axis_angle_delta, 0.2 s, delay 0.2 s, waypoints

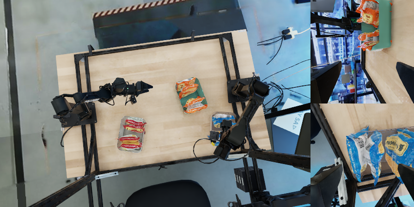R -254 -282 169, -3 -9 -100, 95 -30 0, 79. L 68 68 155, -5 -96 -29, 0 29 -96, 79. Camera -209 74 1448, 15 -2 -99, -15 -99 0

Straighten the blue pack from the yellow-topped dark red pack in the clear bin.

right position: 0.9 -2.3 0.2; rotation: 0.61 -0.46 -0.64 5.2; gripper: 8.0
left position: 0.0 0.0 0.0; rotation: 0.93 0.19 0.33 0.4; gripper: 8.0
